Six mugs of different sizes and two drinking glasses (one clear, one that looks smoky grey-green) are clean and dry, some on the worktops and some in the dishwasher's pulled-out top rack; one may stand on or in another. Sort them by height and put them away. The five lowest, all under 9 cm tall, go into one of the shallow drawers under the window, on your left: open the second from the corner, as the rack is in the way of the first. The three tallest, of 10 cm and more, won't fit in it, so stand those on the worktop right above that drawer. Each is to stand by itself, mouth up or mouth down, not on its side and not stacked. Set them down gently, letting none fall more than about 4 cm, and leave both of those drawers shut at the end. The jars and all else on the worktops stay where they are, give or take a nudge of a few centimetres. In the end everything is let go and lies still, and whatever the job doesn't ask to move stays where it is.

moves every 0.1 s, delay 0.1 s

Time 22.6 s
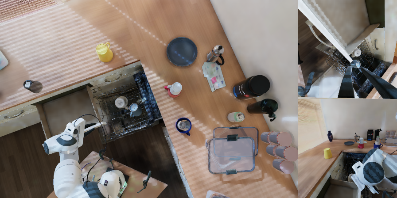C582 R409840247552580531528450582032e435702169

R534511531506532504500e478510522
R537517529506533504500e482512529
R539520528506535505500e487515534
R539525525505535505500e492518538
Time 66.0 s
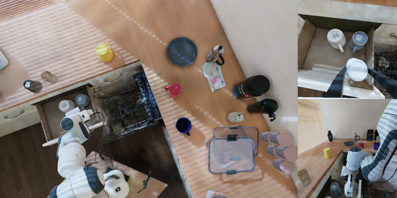C582 R382854262492599514588500548065e429708184

R499527501
R499527502
R499520502
R500515502
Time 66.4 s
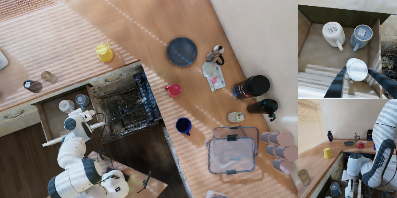C582 R382865261492599514588500548065e425713191

R500505501501500500514
R500501501501500500514
R500500500500501500511
hold
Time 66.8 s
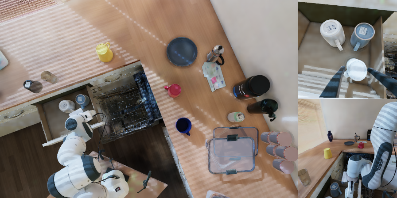C582 R382867262491598515588500548077e423715194

hold
hold
hold
R500489500
R500477500
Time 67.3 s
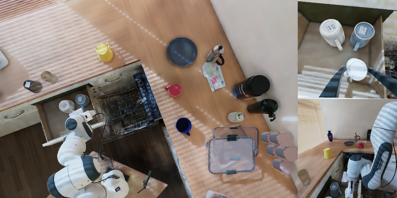C582 R382867262492599515588500547077e424714192

R503463500500501500484
R507459499499503500484
R510468500499506500468
R510477501499506500475
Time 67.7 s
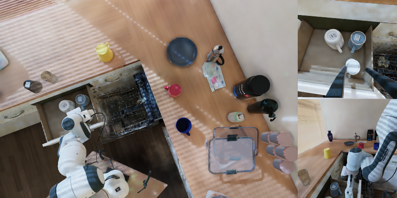C582 R384853263492598516590500544056e429708184

R505491500499503500488
R501498499
R498501499
R499501500
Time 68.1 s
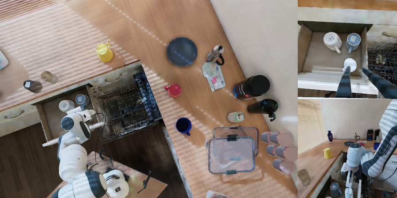C582 R386848263493599515591500541038e432706180

hold
hold
R501500504500502500500e500501502
R508498514499507501500e501502505
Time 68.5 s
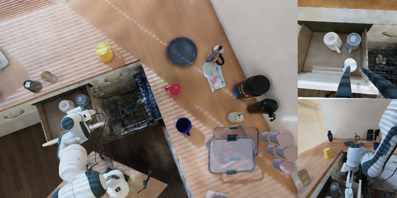C582 R386849263493599515592501540038e432706180

R518494529498515501500e503504510
R530491543497522501500e505506515
R539487552497527501500e507507518
R550485557496531502500e510509521
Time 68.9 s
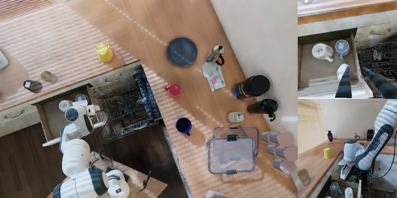C582 R395846277495599514599503515038e434707185

R562482560495536502500e514511523
R573479561495539503500e518513525
R582476557495541504500e522514525
R590474550495543505500e527515524
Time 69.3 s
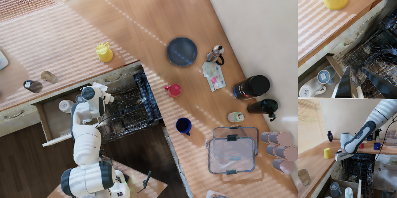C582 R424838302497599510591507459038e440712194

R598472542494544505500e531517522
R601470533494543506500e534518520
R601470522495542507500e535518516
R600469511496540507500e537517511
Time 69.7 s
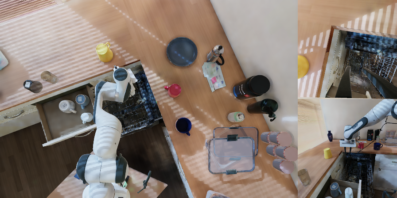C582 R466826318494600506546508411038e453718202

R596471501496537506500e537517508
R587472494496534506500e535517505
R577475489496531506500e532517503
R565478486497526505500e528515501
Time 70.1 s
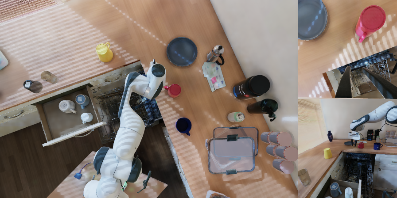C582 R507814317488599505491504400038e468725204

R552481486498520504500e523512499
R535486489498515503500e516509499
R519492494499509502500e509506500
R505498499e503503501
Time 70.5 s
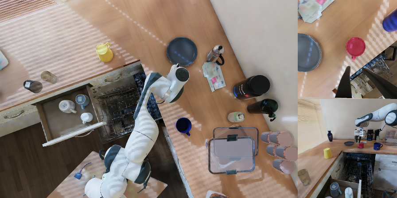C582 R527807312484599506464500407038e477729204

hold
hold
hold
hold
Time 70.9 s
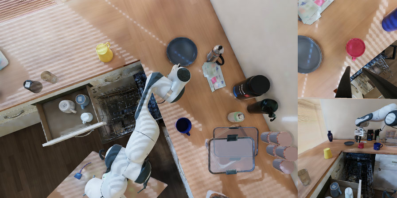C582 R527807312484598506463500407038e477729204

hold
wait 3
R501510499
R501520498
R502527499
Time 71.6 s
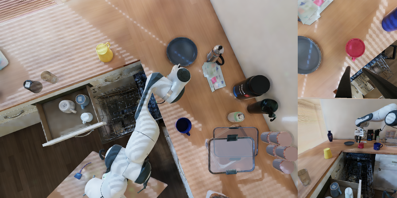C582 R527807312484599506463500407038e477729204

R501526500
R501523501
R500524501
R500525501
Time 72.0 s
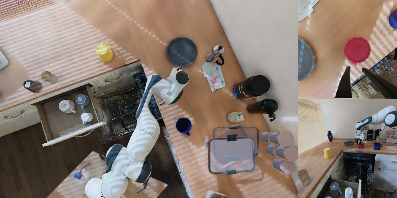C582 R528820311484599506463500407038e478731205

R500525501
R500520501
R500515501
R500507501500500501461
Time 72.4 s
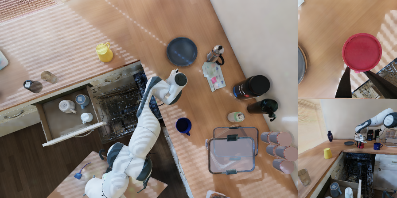C582 R528829311485599506463500407038e479733206

R500502501500500501461
R500499502500500501477
R500499501500500500488
R500499502500500500488
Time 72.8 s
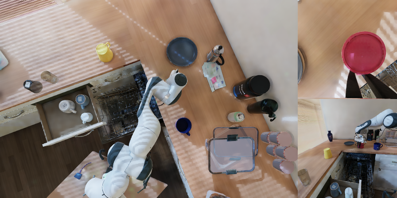C582 R528830311484599506463499407013e479733206

R500499501500500500488
R500487501
R500475500
R489462497500496500490
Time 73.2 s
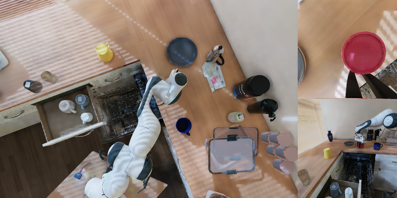C582 R528828311484599506463500407013e478732206

R478460493500492500490
R469463491500489500490
R468466489499488499490
R469469489499488499490
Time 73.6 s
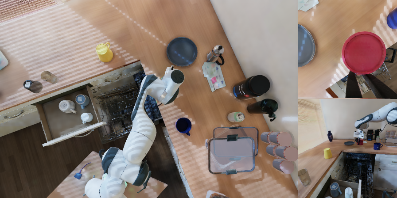C582 R520813310483598505473500404013e475726202

R470470491500489499490
R477476492500492500490
R484483493500494499490
R494493496500497499490
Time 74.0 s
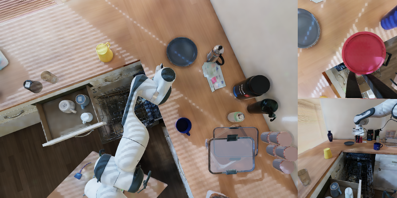C582 R508800307483598502488500401013e469718196

R498499498
hold
hold
hold
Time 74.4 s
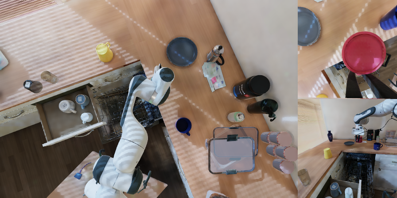C582 R506799306483599501490500400013e468717195

hold
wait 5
R495501502500498500490e499501502
R480503508500494500490e495502505
R458507516500488500490e489502509
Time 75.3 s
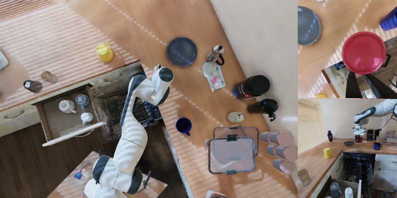C582 R506799306483599501492500400013e468717195

R436510522500482500490e483503513
R420513523500478500490e477504515
R406515520500474500490e472504515
R393516516500470500490e467504515
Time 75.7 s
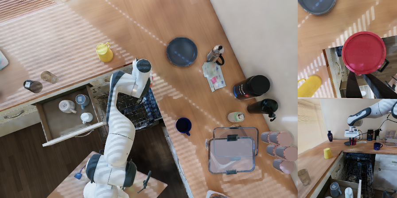C582 R475803314483599496522500403013e459718200

R381518509500467499490e462505514
R374519499500465499490e458505511
R370519487500464500490e455504506
R369519475500463500490e453504502
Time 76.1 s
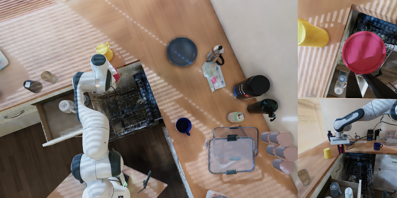C582 R422810315487599489568500426013e443720204

R373519463500463500490e453504497
R378519452500464500490e453504493
R388518445500465500490e455504489
R400516440500466500490e458504486
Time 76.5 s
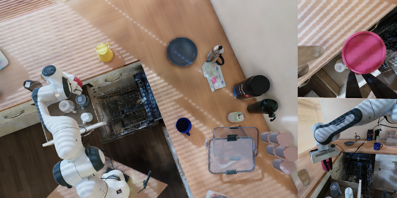C582 R367818296495598483597500474013e423721202

R413515438500469499490e462504484
R427514440500473499490e467503483
R441512445500477500490e473503483
R455510455500481500490e479502485
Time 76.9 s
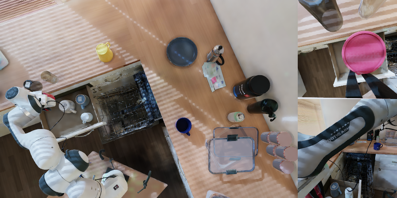C582 R331824269504598483598500519013e408723195

R470507467500486500490e486501489
R484504482500492500490e492502494
R496502496e497501498
R502500503
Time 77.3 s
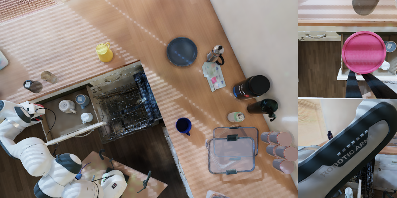C582 R320827256507598484593500536013e402723191

R501500502
hold
hold
hold
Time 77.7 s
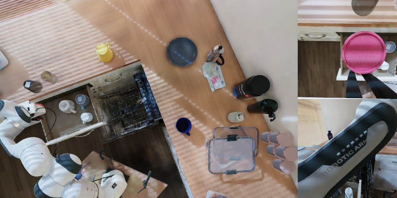C582 R320827256507598484593500536013e402723191

hold
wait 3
R500511500
R500521500
R500529500
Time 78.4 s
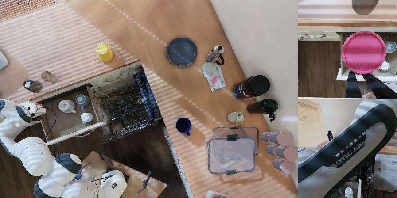C582 R320829256507598484593500536013e402724191

R500528500
R500525500
R499525500
R500527500
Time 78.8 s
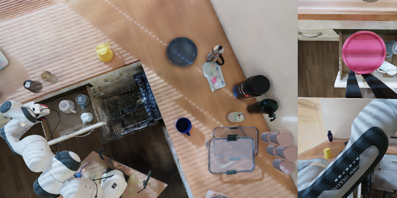C582 R320840256507598484593500536013e399727194

R500527500
R500526500
R500526500
R500527500
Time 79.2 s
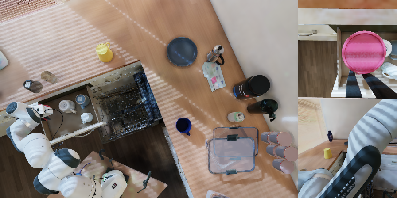C582 R320852256507598484593500536013e397732196

R500527500
R500526500
R499525500
R499526500
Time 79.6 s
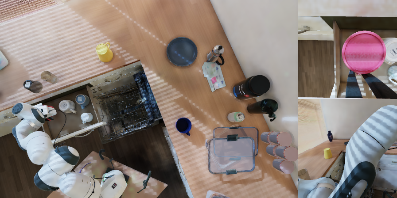C582 R320863256507598484593500536013e394737198

R499527501
R499526501
R499525501
R499518500
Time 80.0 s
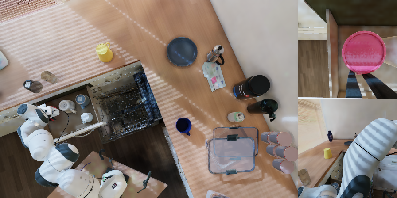C582 R320874256507598484593500536013e391742200

R499514500
R500505500500500501526
R500501500500500501526
R500500499499500500519
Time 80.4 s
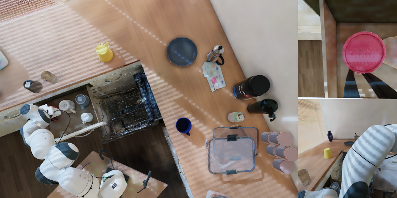C582 R320879256506598484593500536019e390745202

R501501497
R500501498
hold
hold
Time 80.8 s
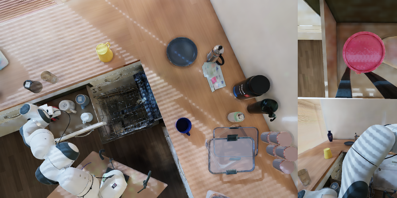C582 R320878256507598483593500536037e390745202

R500488500
R500475500
R501457499
R502450498
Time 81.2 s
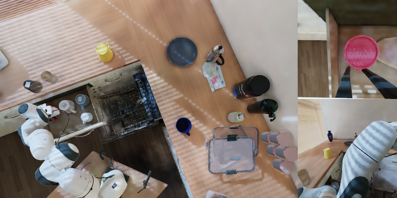C582 R319872257506598483593500536037e392742201

R510451497499503498500
R519455497499504497500
R530461497498506496493
R535465498497508496493
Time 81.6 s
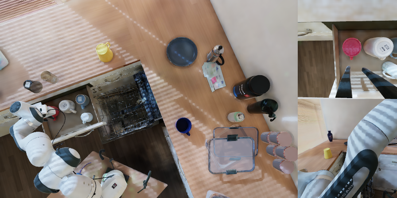C582 R324852256508598482595498532036e398731196

R530473497497506496493
R521480498498504497500
R509491497500502498500
R504498499
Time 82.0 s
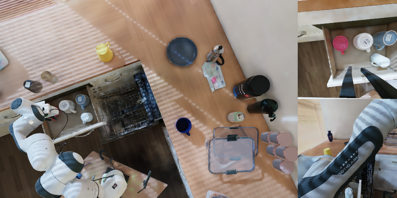C582 R334842256510597478597495525028e404724193

R502501499
hold
hold
R505499504e501500501
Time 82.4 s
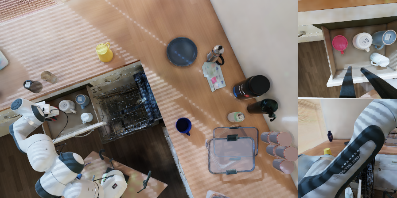C582 R335842256511597478597495525028e404723193

R517497514499501499500e506500505
R535494529e513499510
R554490544499502499500e521498515
R571488551499503499500e527497516
